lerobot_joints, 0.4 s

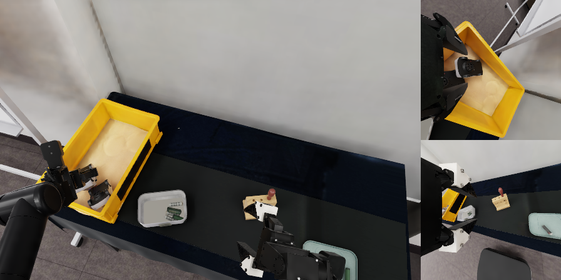R joints -5 -21 45 -120 -120 -43 -68, 438 8 228, 40 37 -84, -90 -3 -44, 83. L joints -7 27 13 -65 42 42 20, 465 585 131, 46 36 -81, 62 -79 0, 82. Camera 179 20 1058, 51 17 -84, 31 -95 0
{"right_j1.pos": -5.1, "right_j2.pos": -21.1, "right_j3.pos": 44.8, "right_j4.pos": -120.5, "right_j5.pos": -119.6, "right_j6.pos": -43.0, "right_j7.pos": -68.5, "right_grip.pos": 100, "left_j1.pos": -7.2, "left_j2.pos": 27.5, "left_j3.pos": 13.4, "left_j4.pos": -64.7, "left_j5.pos": 41.9, "left_j6.pos": 41.9, "left_j7.pos": 20.3, "left_grip.pos": 99}

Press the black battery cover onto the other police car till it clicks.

{"right_j1.pos": -5.1, "right_j2.pos": -21.1, "right_j3.pos": 44.8, "right_j4.pos": -120.5, "right_j5.pos": -119.6, "right_j6.pos": -43.0, "right_j7.pos": -68.5, "right_grip.pos": 100, "left_j1.pos": 2.5, "left_j2.pos": 32.0, "left_j3.pos": 17.6, "left_j4.pos": -84.8, "left_j5.pos": 59.8, "left_j6.pos": 50.2, "left_j7.pos": 35.5, "left_grip.pos": 100}
